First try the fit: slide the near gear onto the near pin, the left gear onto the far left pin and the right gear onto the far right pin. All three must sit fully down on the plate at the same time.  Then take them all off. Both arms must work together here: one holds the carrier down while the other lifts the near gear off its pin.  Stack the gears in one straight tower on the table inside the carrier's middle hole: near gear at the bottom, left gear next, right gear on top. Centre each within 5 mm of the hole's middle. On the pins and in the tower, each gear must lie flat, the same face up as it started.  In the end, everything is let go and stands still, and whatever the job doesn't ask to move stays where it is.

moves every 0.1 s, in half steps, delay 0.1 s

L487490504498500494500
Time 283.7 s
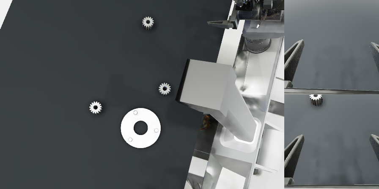C580 R557697354416547528531499595094 L506691195414541529534505594094

L474482510496500487500
L439472520495500475495
L410472529492500465495
L394494559490512459493
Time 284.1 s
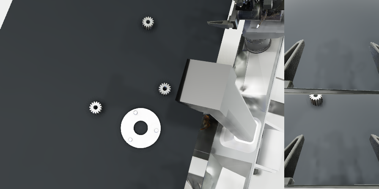C580 R557697354416547528531499595094 L497684198418551527534505594090

L389516583491524455500
L416540625494542458494
L432552635491542463500
L473558654493550471493
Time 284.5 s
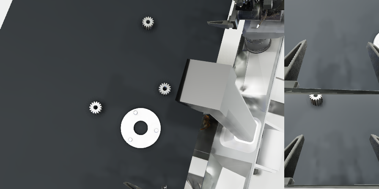C580 R557697354416547528531499595094 L480686216437568538552500585083

L499554651493548477495
L528550650492546481493
L537544645494544487495
L559542643495544489494
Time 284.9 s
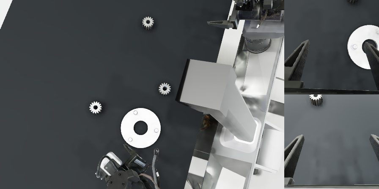C580 R557697354416547528531499595094 L483695246459576551576497565074

L570540636493542492500
L585536631494542493493
L591536623493538496495
L599540617493536498493
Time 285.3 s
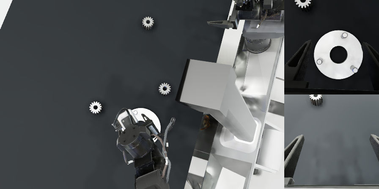C580 R557697354416547528531499595094 L495699267473578556588497547068

L606544610493536498495
L600554591491530498494
L590562578491526498500
L563556552492518500500
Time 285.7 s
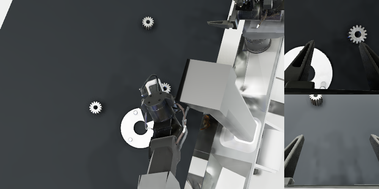C580 R557697354416547528531499595094 L512707285484580557596499528061

L543546531494510500500
L521526515
L508510506
hold
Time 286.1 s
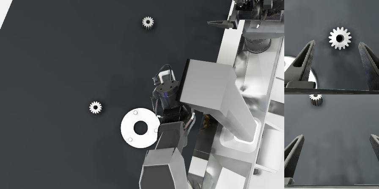C580 R557697354416547528531499595094 L518713289486582555597500524061

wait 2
L503514510
L507530517
L506536515
L507536510
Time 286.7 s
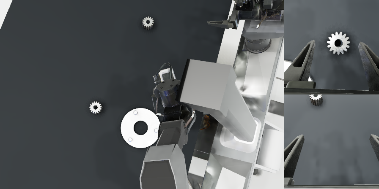C580 R557697354416547528531499595094 L518716292486581557597500524061

L502528506
L502526501
L499526498
L501528496
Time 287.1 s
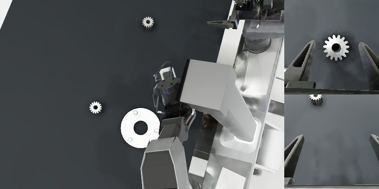C580 R557697354416547528531499595094 L518719293486581557597500525061

L501532496
L501536496
L501526496
L500516494
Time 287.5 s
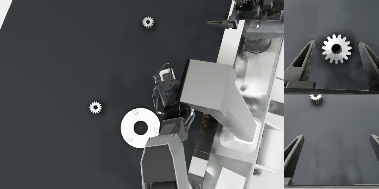C580 R557697354416547528531499595094 L519724293486581556597500525061

L499506498
L499504498
L498504499
L499504498
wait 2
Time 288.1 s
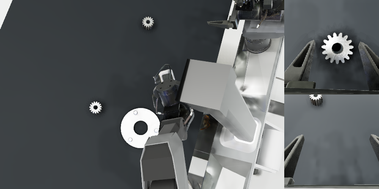C580 R557697354416547528531499595094 L518725293486582556597500524061

hold
L499500498500500500470
L499500498500500500470
L500500500500500500482
L498500501500500500490
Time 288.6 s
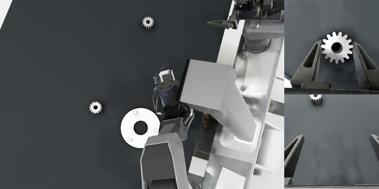C580 R557697354416547528531499595094 L519725293486582556597500524042

L498500501500500500490
L500500500500500500490
L498488507
L498476513
L499454511
L500438508
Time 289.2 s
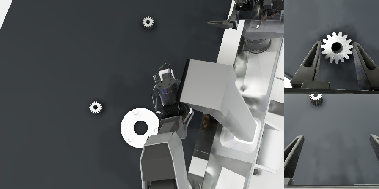C580 R557697354416547528531499595094 L519724292487584553597500523042

L494426493506500500490
L485428477508498500490
L467448437506494500490
L454464407506490500490
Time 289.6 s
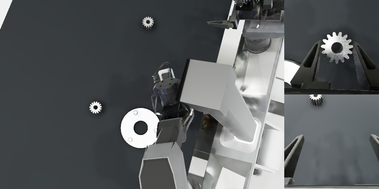C580 R557697354416547528531499595094 L517714287487583554597500524042

L449480398502488501490
L452480410505488503490
L465482439507492502490
L473484460505494503490
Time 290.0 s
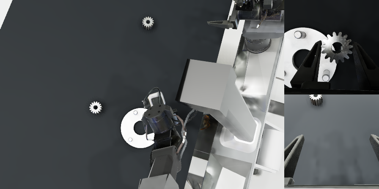C580 R557697354416547528531499595094 L509713269484583553596500529042

L485488484
L493490496
L497492503
L497490505
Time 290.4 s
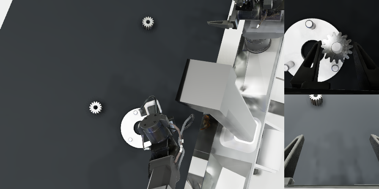C580 R557697354416547528531499595094 L508713267483583553595501530042

L497490505
L497492505
L497492505
L499494502
L499496502
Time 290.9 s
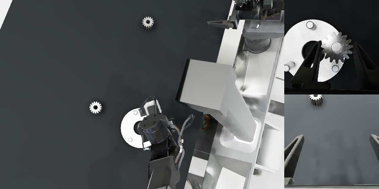C580 R557697354416547528531499595094 L507712267482582554595501531042

hold
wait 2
L509502481
L516502462
L523502443
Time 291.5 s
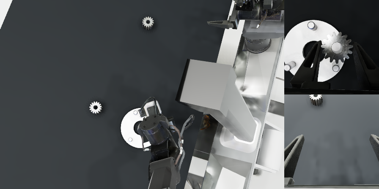C580 R557697354416547528531499595094 L508712264482582554595501531042

L524502441
L515512460
L507522481
L503520495
